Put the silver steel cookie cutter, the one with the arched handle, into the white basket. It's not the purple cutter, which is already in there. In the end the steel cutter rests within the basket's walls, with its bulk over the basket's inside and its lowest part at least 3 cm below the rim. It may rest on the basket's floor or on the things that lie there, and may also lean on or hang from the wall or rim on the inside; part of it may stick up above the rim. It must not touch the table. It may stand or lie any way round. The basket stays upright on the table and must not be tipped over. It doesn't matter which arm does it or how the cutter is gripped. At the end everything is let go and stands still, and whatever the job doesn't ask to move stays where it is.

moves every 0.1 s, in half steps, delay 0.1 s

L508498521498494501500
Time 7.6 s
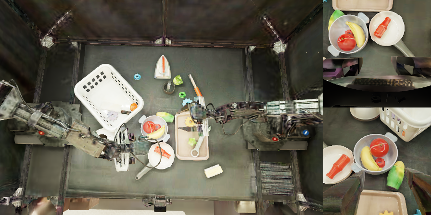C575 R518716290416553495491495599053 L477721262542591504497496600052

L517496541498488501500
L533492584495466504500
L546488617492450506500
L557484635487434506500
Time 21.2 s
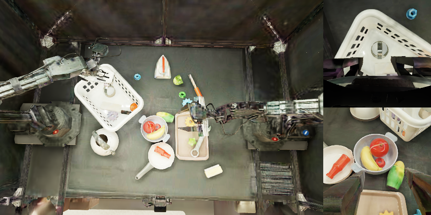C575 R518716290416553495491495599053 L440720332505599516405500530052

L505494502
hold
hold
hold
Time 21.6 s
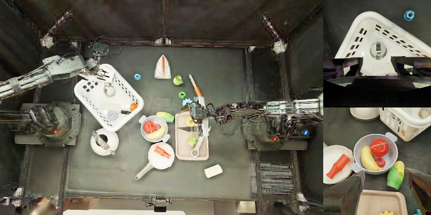C575 R518716290416553495491495599053 L441720332506598517405500530052

hold
hold
hold
hold
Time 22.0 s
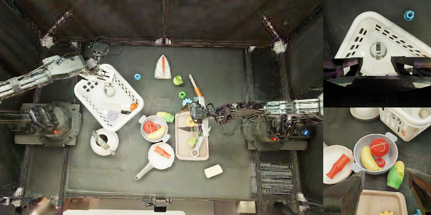C575 R518716290416553495491495599053 L441719332506598517405500530052

hold
hold
hold
hold
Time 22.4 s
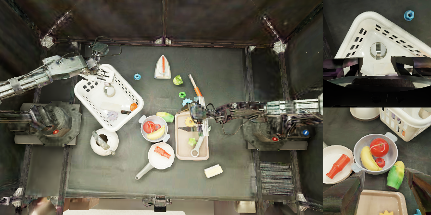C575 R518716290416553495491495599053 L441719332506598517405500530052

hold
hold
hold
hold
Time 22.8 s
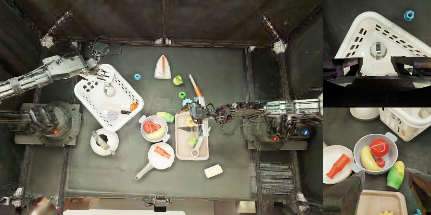C575 R518716290416553495491495599053 L441719332506598517405500530052

done
